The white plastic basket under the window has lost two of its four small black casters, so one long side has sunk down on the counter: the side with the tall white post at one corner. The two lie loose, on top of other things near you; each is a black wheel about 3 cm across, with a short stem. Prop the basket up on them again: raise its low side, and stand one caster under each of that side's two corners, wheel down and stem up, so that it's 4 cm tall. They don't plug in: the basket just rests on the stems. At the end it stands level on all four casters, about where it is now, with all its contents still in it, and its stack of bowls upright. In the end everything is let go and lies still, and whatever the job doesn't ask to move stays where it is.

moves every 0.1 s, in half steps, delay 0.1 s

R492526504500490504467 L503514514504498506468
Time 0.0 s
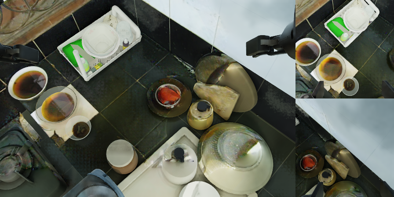C560 R560614340501587549600501497087 L414618347505589545600498494087

R485552511500480508467 L506530526509496511468
R471602520505458514467 L517566555519494517468
R460644527509440517490 L527598581527492522490
R452676527513426519483 L540624600536492524481
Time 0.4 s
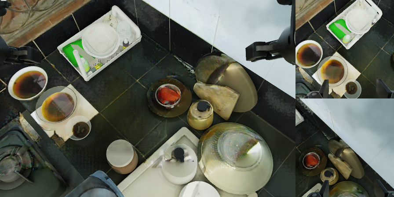C560 R558622341492587549600505508056 L414623351499587549600504495061

R448696527519416519500 L551640613539492522494
R447706523523408517500 L557648617543494517500
R447712519529406512500 L561650614545494515500
R447712513533404510500 L557642609545496509500
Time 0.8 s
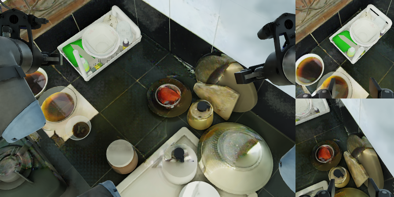C560 R551646345468582547590511543055 L419640365490577563599513500055

R446714507534404506500 L550632603543498507500
R444702505534412504500 L537606586534500504500
R444690505530422502500 L524582571526500502500
R452652505522446501500 L515554545516500501500
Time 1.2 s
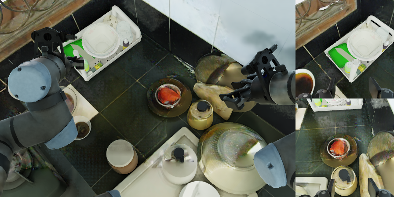C560 R543671347448575542566504575055 L425655378487566574599516503055

R458618507514466501500 L508532528510500499500
R472578506508482502500 L503518514
R482546503504490500500 L502510506
R490524503 L502504504
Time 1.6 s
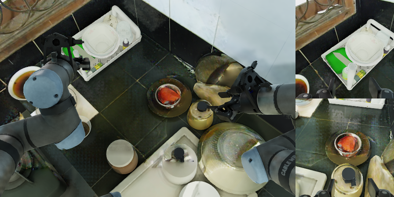C560 R539685348442572538555500583055 L425659381487562577599516504055

R494512500
R498506500
hold
hold
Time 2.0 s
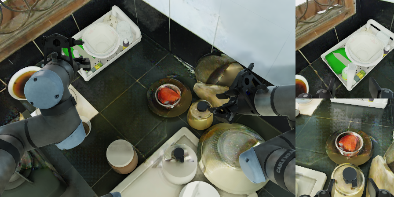C560 R538686348442572538554500584055 L425659381487562577599516504055

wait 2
R488520507500498502500 L497514518
R477538515500494502500 L494528534500500502500
R463562524498492500500 L491546557
R452578531498490500500 L488562573502500504500
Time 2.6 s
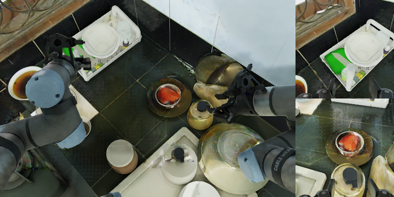C560 R537689349441572537553500585055 L425662384487562577599516504055

R452576531500492500500 L488562571
R454568529 L490558563
R465548520 L493542545
R477532513 L494528528
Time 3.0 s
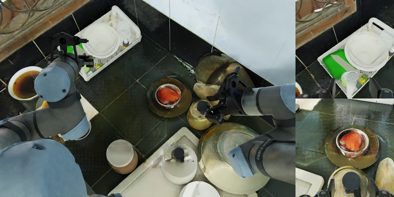C560 R531698353440572535550500587055 L424669392487562578598517504055

R487518509500500500460 L495516516500498500460
R492510504500500500460 L496508508500498500460
R496504504500500500460 L496504504500500500460
R498502502
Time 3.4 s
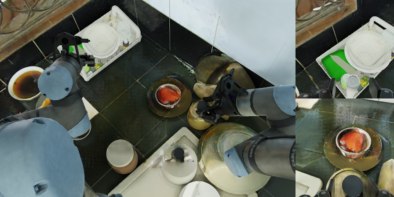C560 R530700353440572534550500587040 L424671394486562578598517504042

R498500502500500500460 L498500502500500500460
R498500502500500500470 L498500502500500500472
R498500502500500500470 L498500500500500500482
R498500502500500500470 L498500500500500500482
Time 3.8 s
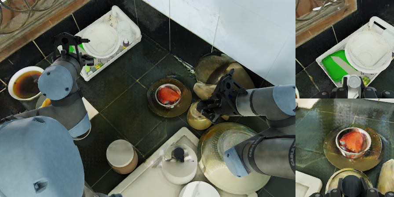C560 R530700353440572534550500587030 L424671394486562578598517504018

L498500500500500500482
hold
R498484502502498498490 L496496502
R498468502506496494490 L494494504498500498490
R485458523519480479490 L491488509496498496490
R473452546532466464490 L487480513492498493490
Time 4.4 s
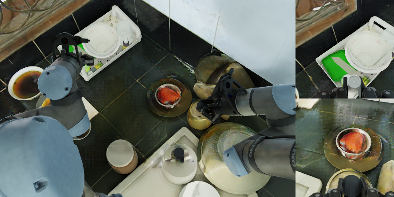C560 R529698354441573535549498587030 L424671394487562577599516504018

R453464577545450451490 L481470519489498489490
R438478602552438441490 L477462523487498485490
R423496623558428436490 L472456530485498483490
R414510637558424432490 L468452534481496479490
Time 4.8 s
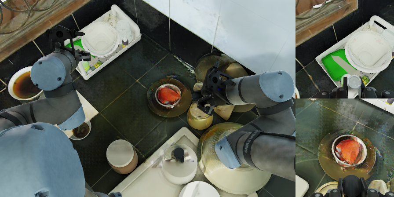C560 R524695364449577537526473593030 L422668396490567574599512504018

R407522646558420432490 L464448538481496477490
R403528652558418432490 L460446540478496475490
R399532652556416432490 L459446543478496475490
R399534654556416432490 L457448543479498477490
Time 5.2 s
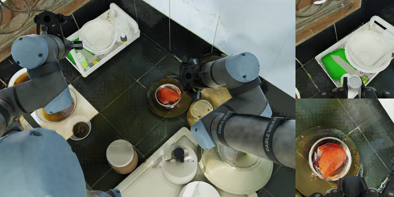C560 R511698384459581542479447582030 L417662402496575567600501504018

R399534652556416432490 L459450543479498479490
R399532650554416433490 L461454542481498481490
R401530648554414431490 L464462538483498485490
R401530646554414431490 L468468534485500487490
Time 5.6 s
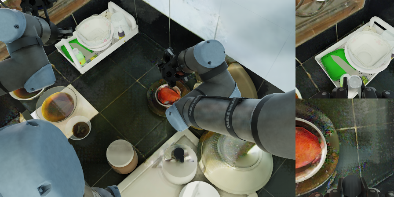C560 R500701400466581547443442558030 L413657406502579561600494505018

R403528644554414431490 L476474526489500491490
R404526642554414431490 L479480519492500493490
R408526638554416431490 L487486513496500494490
R410524636556416430490 L491490509
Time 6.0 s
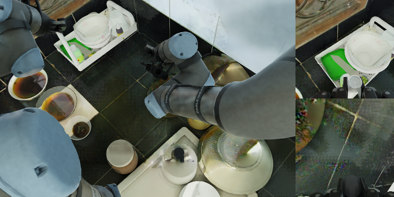C560 R489705417471579554413455519030 L410655409505582557599490506018

R416528629556418430490 L494494504
R420530627556420432490 L496496502
R433538612548432441490 L498496502
R444544600543442449490 L498496500
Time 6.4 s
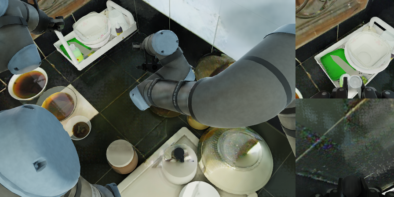C560 R478708433473574562404482480030 L409654410506582557599489506018

R455546589530462464490 L498496502
R461548581519476477490 L498496500
R468540574511488487490 L498496500
R472532570506494494490 L498496500
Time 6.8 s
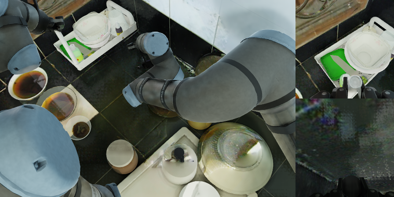C560 R472714444473570566407499463030 L409654410506582556599489506018

R480524561 L498496500
R481516555 L498496500
R488510539 L498496500
R494506526 L498496502
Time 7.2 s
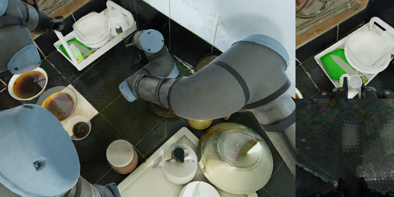C560 R470716450473569567407500462030 L409654410506582556599489506018

R497504514 L500496502
R500502508
R502500504
hold
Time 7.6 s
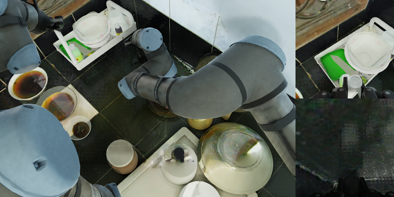C560 R469717452473569567407500462030 L409654410506582557599489506018

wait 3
R502502500
R500504500
R500506500
R500508500
R500508500
R500508500
R500508500
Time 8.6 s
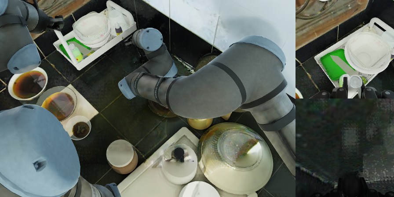C560 R469718452473570566407500462030 L409654410506582557599489506018

R498508500
R498508500
R500508500
R500510500
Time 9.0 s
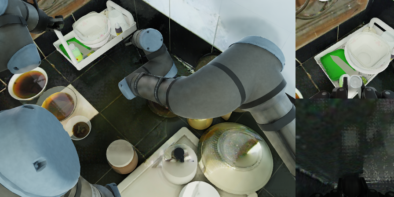C560 R469718452473569567407500462030 L409654410506582557599489506018

R500500500
hold
R500498500
R500496498
R502494498
R502492498
R502492498
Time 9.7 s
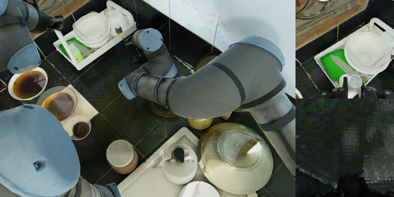C560 R469718452473570567407500462030 L409654410506582557599489506018

R500492498
R500492498
R500492500
R500494500
R500496500
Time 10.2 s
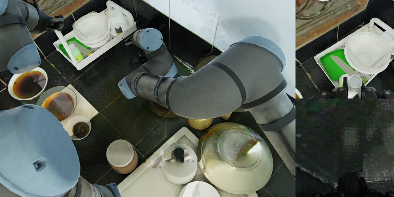C560 R469718452473570567407500462030 L409654410506582557599489506018

hold
hold
R500496500500500500515
R500496500500500500515
R500496500500500500515
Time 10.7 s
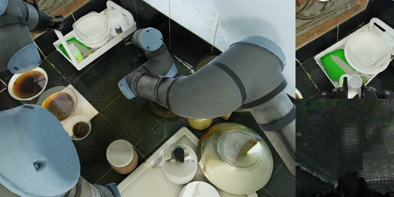C560 R469717452473570567407500462030 L409654410506582557599489506018

R500498500500500500515
R507486484500500500511
R512476467
R519464451500494494510
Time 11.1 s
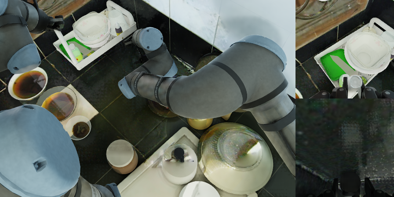C560 R470716451473570566407500462045 L409654410506582557599489506018

R520454439499490490510
R528448404498472470510
R534446376495456452510
R541452343494440436500
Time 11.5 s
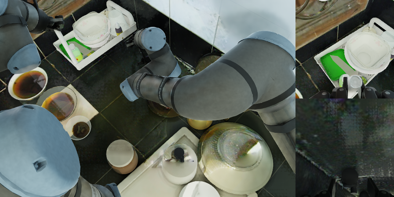C560 R473710443474572564410507456055 L409654410506582557599489506018

R545456319493430426500
R548462303495424422500
R551464292495420422500
R551466288497420422500
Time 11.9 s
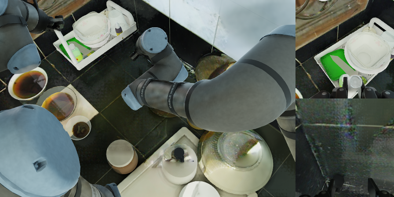C560 R478705421480581556433530432055 L409654410506582557599489506018

R551468286499418422500
R551468286501418424500
R551468286501418424500
R551466286503418424500
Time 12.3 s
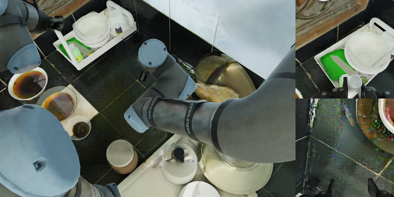C560 R484700395489586550472545416055 L409654410506582557599489506018

R551464288503418426500
R551462288505418426500
R551460290507418425500
R549458293508418427500
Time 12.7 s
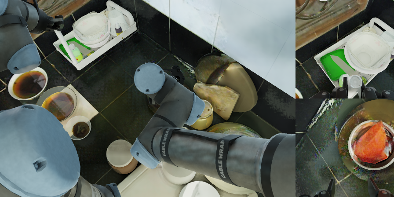C560 R490696369499587549516549414055 L409654410506582557599489506018

R549456293510416427500
R550454295510416427500
R550452295512416427500
R550450297512414427500
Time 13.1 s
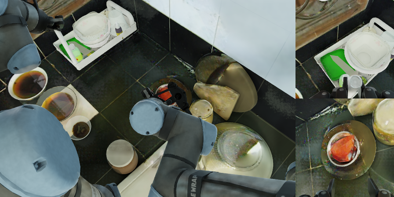C560 R496690344508584554558540429055 L409654410506582557599489506018

R550450297514414427500
R550452303514414429500
R549452311516414429500
R544462339514424439500
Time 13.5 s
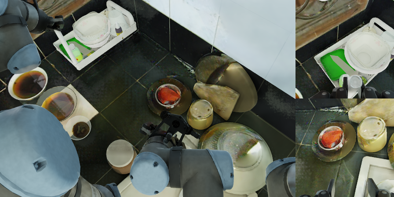C560 R502684319512578561588520457055 L409654410506582557599489506018

R540470363515434447500
R532486406512454463500
R524500438509472477500
R516506465505484488500
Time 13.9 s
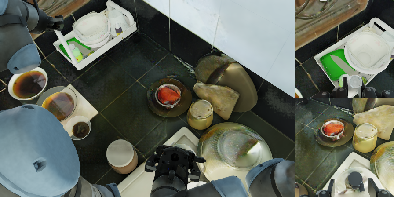C560 R506681304511573568598503482055 L409654410506582557599489506018

R509508481502492494500
R505506490
R502504496
hold
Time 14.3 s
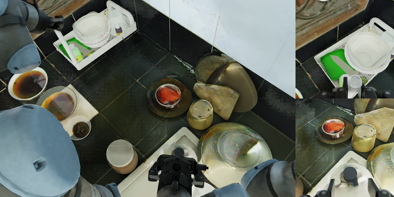C560 R507682301510572569599500485055 L409654410506582557599489506018

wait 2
R503520512500494500500
R506540528500488500500
R509564546500484500500
R512580561502480502500
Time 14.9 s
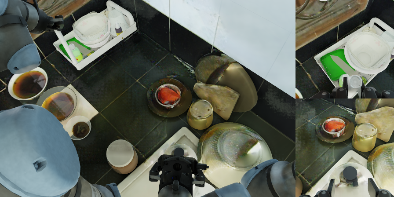C560 R508685303508572569599500488055 L409654410506582557599489506018

R510578562502484502500
R510572558502488500500
R507552542502494500500
R506534528
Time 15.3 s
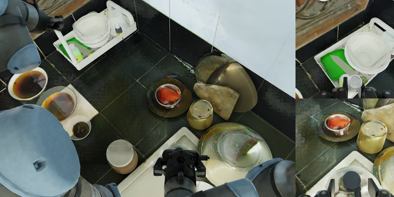C560 R509694310503572570600501495055 L409654410506582557599489506018

R503518516500498500460
R503510510500500500460
R500504506500500500460
R500502504
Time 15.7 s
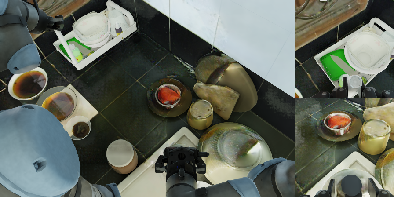C560 R509696312503572570600501495040 L409654410506582557599489506018

R500502502500500500460
R500502502500500500470
R500502502500500500470
R500484502498502504471
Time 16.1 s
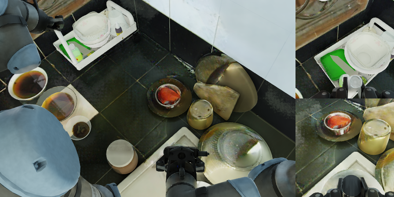C560 R509696312503572570600501495030 L409654410506582557599489506018

R498468502498506506490
R479458523491522525490
R461450542484538541490
R433462576476554560490
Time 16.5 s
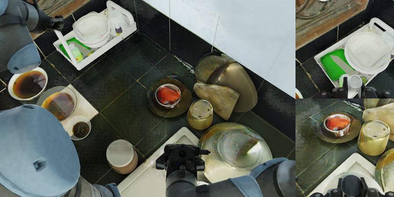C560 R508693314502573568599506490030 L409654410506582557599489506018

R406474604470564572490
R386492629467570580490
R371506648465572584490
R362518663463574584490
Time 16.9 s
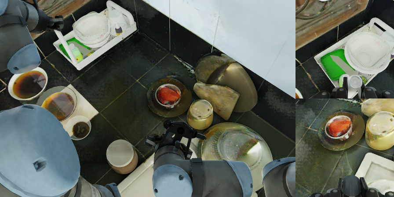C560 R497690325496581558587531462030 L409654410506582557599489506018

R356526669461574585490
R352532673459574585490
R350536675459574585490
R350540675457572583490
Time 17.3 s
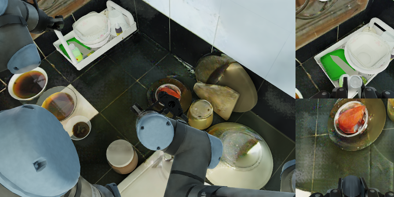C560 R477694347480587546551549429030 L409654410506582557599489506018

R348540674457572583490
R348542674455572581490
R348544672453572581490
R348546670453572581490
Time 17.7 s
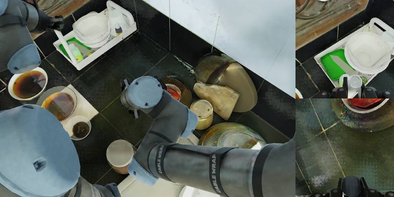C560 R461698365466585539515546413030 L409654410506582557599489506018

R348546668451572581490
R348552662451572579490
R347556658449574579490
R362564635456564569490
